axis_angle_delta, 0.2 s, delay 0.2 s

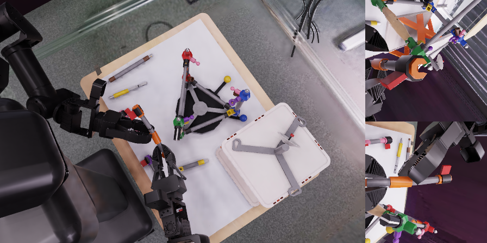R 292 -38 199, 31 92 -25, 92 -22 32, 13. L 285 17 223, 70 -70 -11, -39 -51 77, 43. Camera 270 -193 1102, 13 21 -97, 85 -53 0

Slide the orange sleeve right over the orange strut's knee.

right position: 0.0 0.0 0.0; rotation: 0.77 0.34 -0.54 0.1; gripper: 0.0
left position: 0.8 -0.9 -0.1; rotation: -0.11 0.20 0.97 0.1; gripper: 4.3
